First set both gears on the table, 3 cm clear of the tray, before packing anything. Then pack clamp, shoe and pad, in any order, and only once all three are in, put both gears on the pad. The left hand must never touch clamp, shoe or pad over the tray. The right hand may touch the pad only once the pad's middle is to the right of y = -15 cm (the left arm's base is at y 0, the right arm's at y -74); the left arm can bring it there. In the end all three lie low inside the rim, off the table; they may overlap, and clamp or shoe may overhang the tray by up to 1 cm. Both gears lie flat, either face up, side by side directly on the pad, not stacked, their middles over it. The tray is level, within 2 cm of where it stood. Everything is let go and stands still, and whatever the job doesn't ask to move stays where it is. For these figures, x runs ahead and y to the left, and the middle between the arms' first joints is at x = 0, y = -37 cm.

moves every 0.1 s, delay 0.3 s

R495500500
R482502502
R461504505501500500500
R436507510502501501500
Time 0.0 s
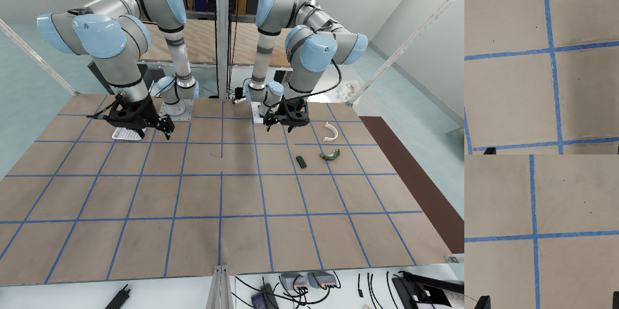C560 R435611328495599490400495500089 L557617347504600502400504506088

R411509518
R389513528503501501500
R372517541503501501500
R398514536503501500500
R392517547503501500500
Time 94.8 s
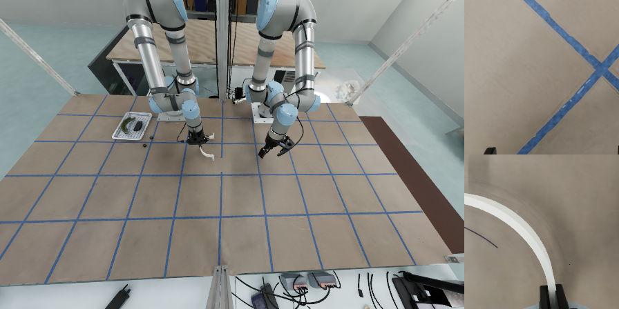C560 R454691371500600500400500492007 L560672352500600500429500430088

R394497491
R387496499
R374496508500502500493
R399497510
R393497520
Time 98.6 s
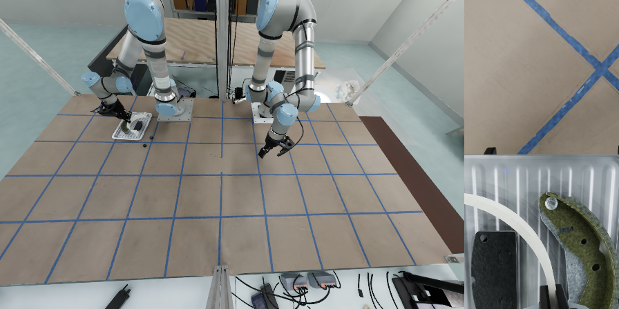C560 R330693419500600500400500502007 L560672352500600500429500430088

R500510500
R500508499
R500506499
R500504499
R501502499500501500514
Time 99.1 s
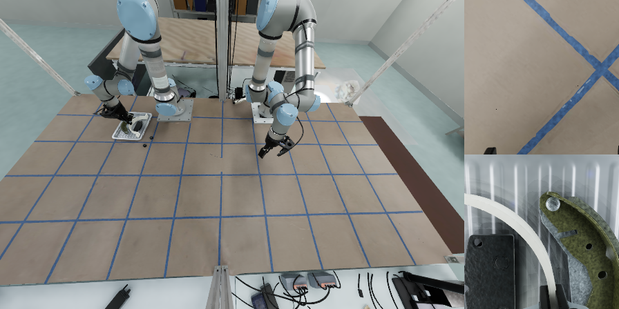C560 R330696419500600500400500502007 L560672352500600500429500430088

R501502499500501500511
R501498500500500500511
R500494500500500500511
R500488500500500500526
R500482500500500500519
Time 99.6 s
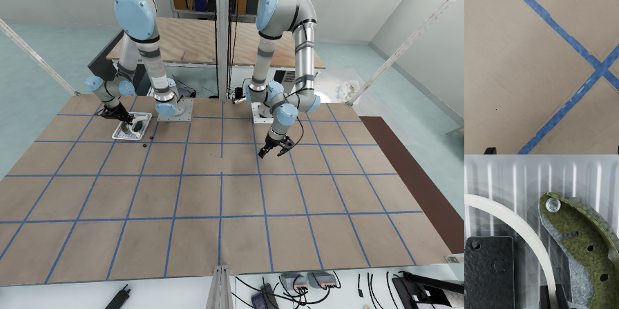C560 R330697419500600500400500502016 L560672352500600500429500430088

R499478500500500500520
R499476500500500500520
R499481500500500500510
R499487500
R499492500
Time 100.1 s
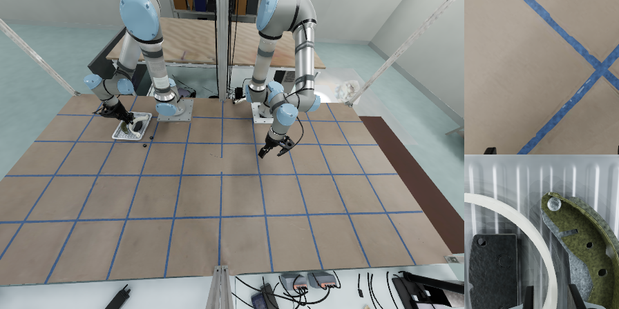C560 R330693419500600500400500502039 L560672352500600500429500430088

R498495500
R498497500
R498498500
hold
hold
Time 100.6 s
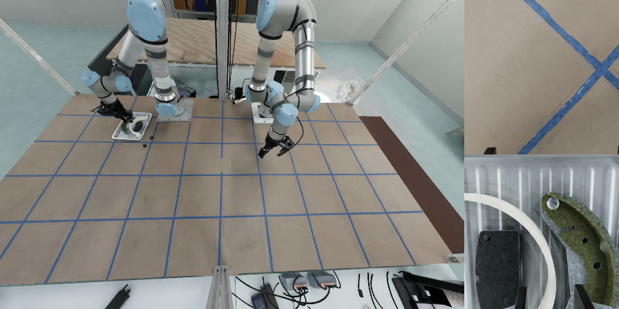C560 R330690419500600500400500502038 L560672352500600500429500430088

hold
R505500495
R518501482500499500500
R538503465500498500500
R562504449500497500500
R584506440500496500500
R599507440500496500500
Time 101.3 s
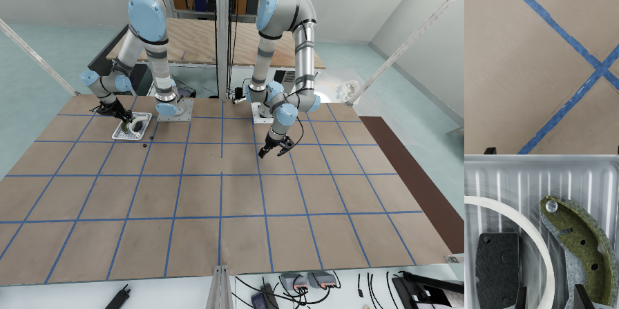C560 R333690415500600500400500502038 L560672352500600500429500430088

R604507447500496500500
R598506459500496500500
R579505472
R554504484
R533503492
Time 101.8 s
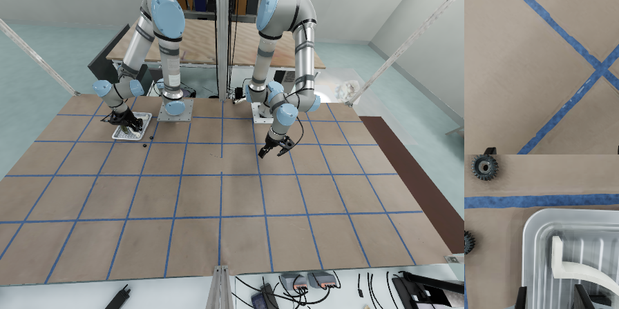C560 R360691398500600500400500498038 L560672352500600500429500430088

R518503497
R509502499
R505502500
R503501501
hold
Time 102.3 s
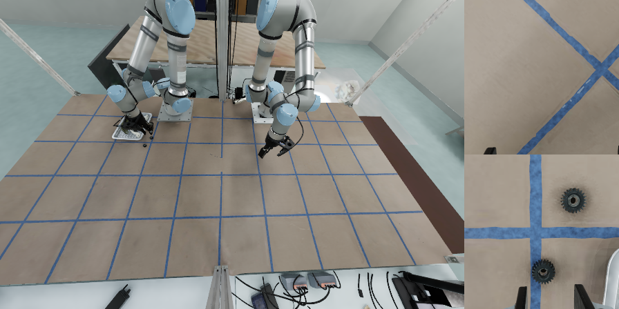C560 R371692395500600500400500496038 L560672352500600500429500430088

hold
hold
hold
hold
hold
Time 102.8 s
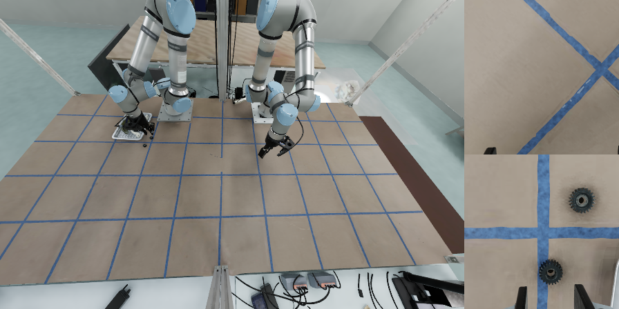C560 R371692396500600500400500496038 L560672352500600500429500430088

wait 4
R499504497
R499507496
R499511495
R500514495
R501516496
R501518497
R501518498
R501518499
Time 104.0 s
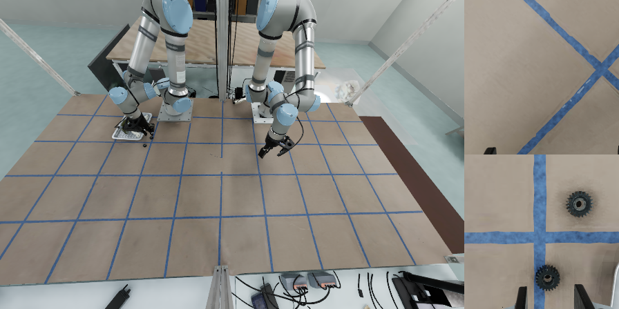C560 R371695394500600500400500496038 L560672352500600500429500430088

R501515500
R501512500
R501509500
R501506500
R502503500500500499462
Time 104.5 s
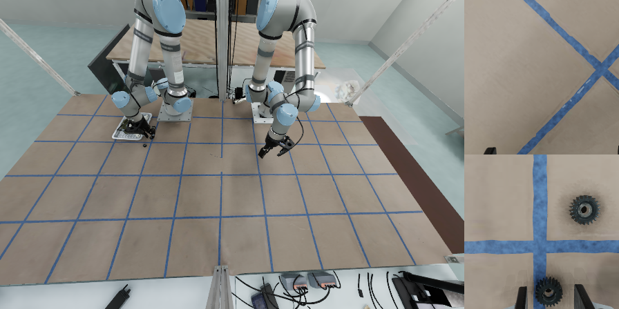C560 R371700394500600500400500496038 L560672352500600500429500430088

R502501500500500499462
R502501500500500500462
hold
R501497500500500500473
R501493500500500500479
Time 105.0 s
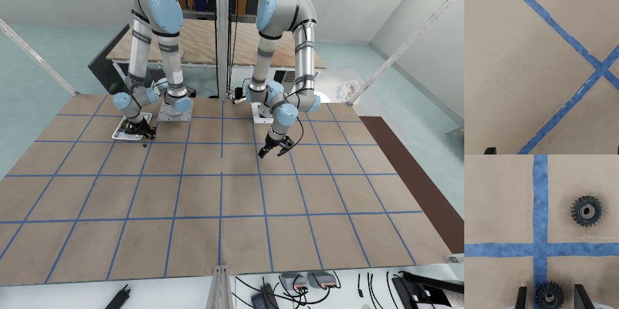C560 R371701394500600500400500496025 L560672352500600500429500430088

R500488501500500500479
R500484500500500500479
R499482500
R499480500
R499480500
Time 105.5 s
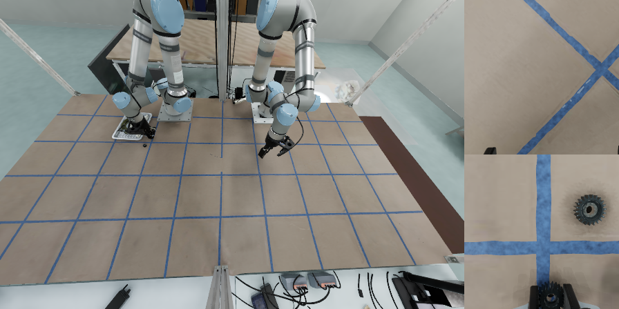C560 R371699394500600500400500496021 L560672352500600500429500430088

R499479500
R499479499
R499479499
R499484499
R499489499
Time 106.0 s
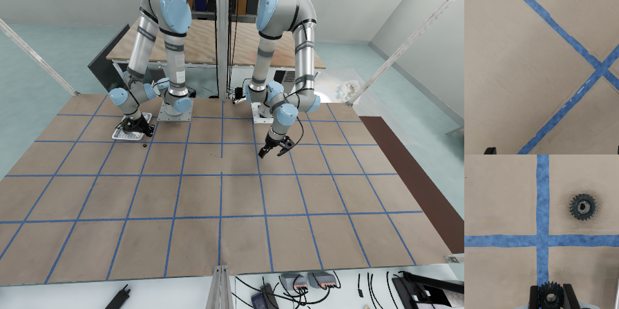C560 R371693394500600500400500496021 L560672352500600500429500430088

R499493500
R499496500
R499498500
hold
hold
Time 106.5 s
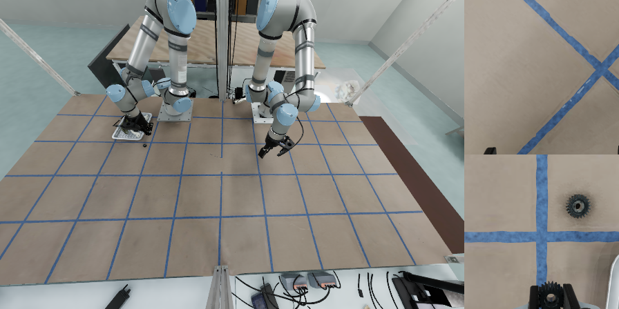C560 R371690394500600500400500496021 L560672352500600500429500430088

hold
R493500503
R475501512500502500490
R453501527500503500490
R433502544500505500490
R422503558500505500490
R425504564500506500490
R440503557500505500490
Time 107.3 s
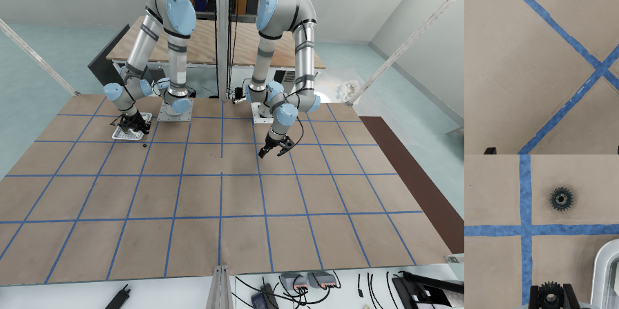C560 R364689398500600500400500498021 L560672352500600500429500430088

R460503542500503500490
R478502526
R489502514
R496502507
R499502503
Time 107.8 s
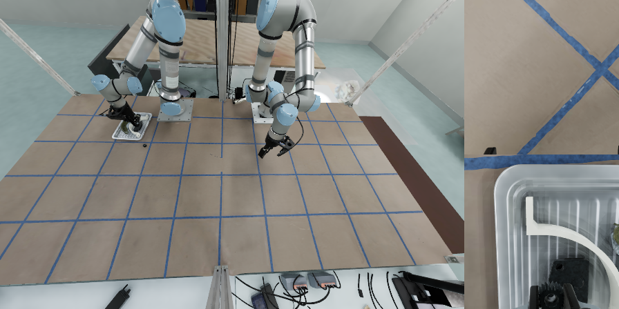C560 R344690413500600500400500503021 L560672352500600500429500430088

R500502502
hold
hold
hold
hold
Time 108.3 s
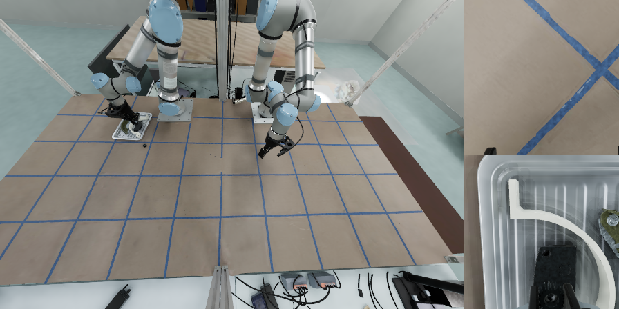C560 R343690415500600500400500503021 L560672352500600500429500430088

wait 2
R500503499
R500506499
R500510500
R500512500
R500513500
R500513500
R500512500
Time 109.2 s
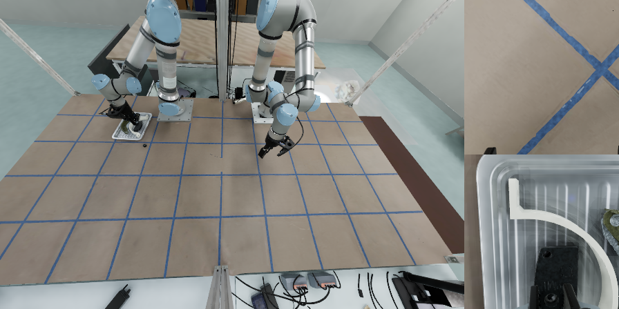C560 R343692415500600500400500503021 L560672352500600500429500430088

R500510500
R500508500
R500506500
R500504500
R500502500500500500514
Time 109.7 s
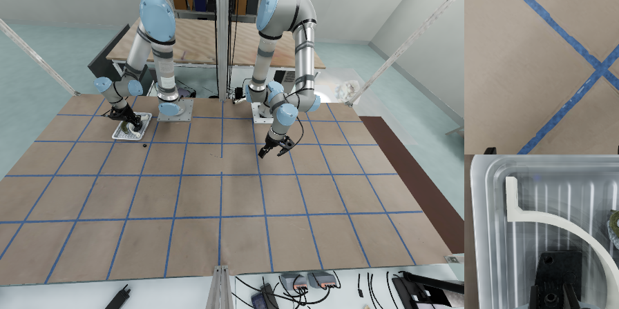C560 R343696415500600500400500503021 L560672352500600500429500430088

R500501500500500500512
R500497500500500500512
R500494500500500500512
R500489500500500500515
R500486500
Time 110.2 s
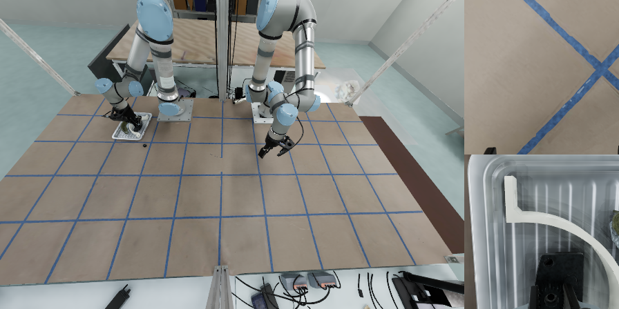C560 R343697415500600500400500503022 L560672352500600500429500430088

R499483500500500500505
R499483500500500500505
R499486500
R499490500
R499494500
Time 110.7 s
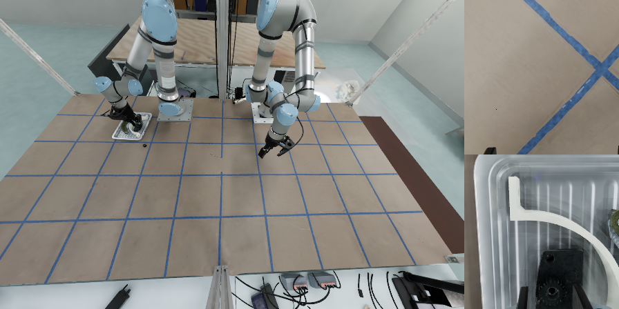C560 R344693415500600500400500503038 L560672352500600500429500430088

R499496500
R499497500
R499498500
hold
hold
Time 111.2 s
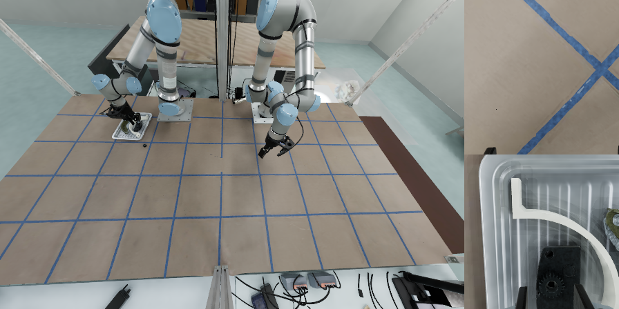C560 R344691415500600500400500503038 L560672352500600500429500430088

hold
R501501495
R505500482500499500500
R512500462
R523501441500497500500
R535502424500496500500
R547504413500495500500
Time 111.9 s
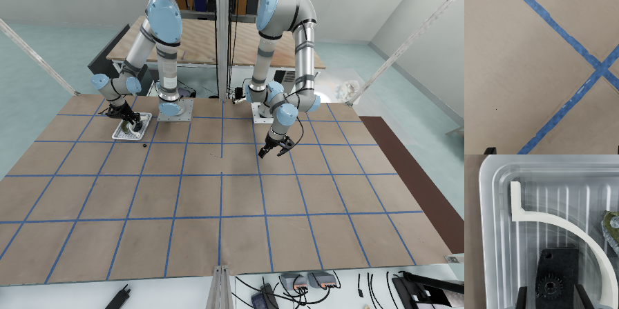C560 R344691413500600500400500503038 L560672352500600500429500430088

R556505412500495500500
R558506421500496500500
R550506438500497500500
R536505459
R522503476
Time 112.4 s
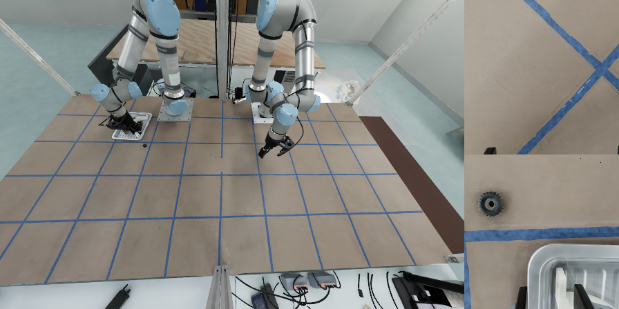C560 R358691387500600500400500498038 L560672352500600500429500430088

R512502488
R506501494
R503501498
R502501499
hold
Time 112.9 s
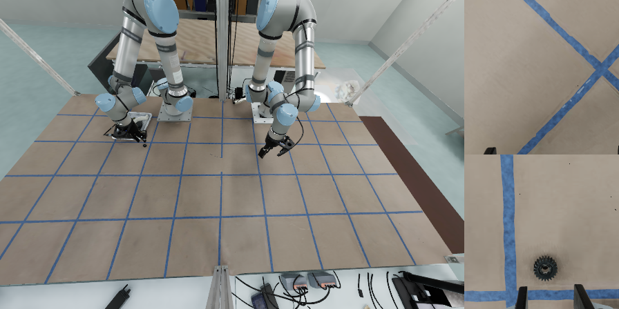C560 R365692379500600500400500497038 L560672352500600500429500430088

hold
hold
hold
hold
R499504499
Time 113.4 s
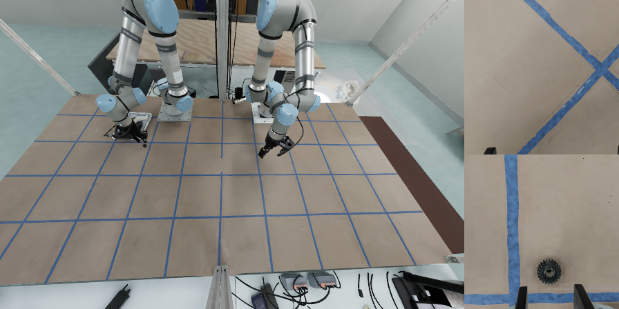C560 R365692379500600500400500497038 L560672352500600500429500430088

R499507496
R499511495
R499513494
R499515495
R500516496
R500517498
R501517499
R500514500
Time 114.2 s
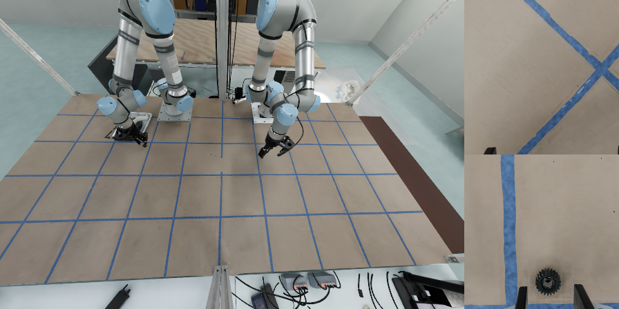C560 R365696377500600500400500497038 L560672352500600500429500430088

R500512500
R500508500
R501505500
R501503500500500500462
R501501501500500500462
